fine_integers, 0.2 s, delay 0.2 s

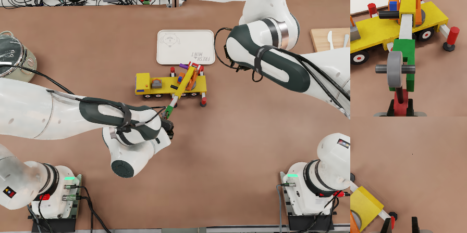R 401 -218 262, 0 0 -100, -69 -73 0, 25. L 225 63 120, 64 -31 -71, -42 -91 2, 14. Camera -86 10 1033, 35 1 -94, -1 -100 -1
40115,-21849,26190,-29171,11584,-26,2548,22512,6332,12003,26884,-5730,11025,1446

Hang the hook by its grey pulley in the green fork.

40079,-21899,26128,-29172,11613,-13,2563,23763,5382,11538,26899,-5847,10908,0
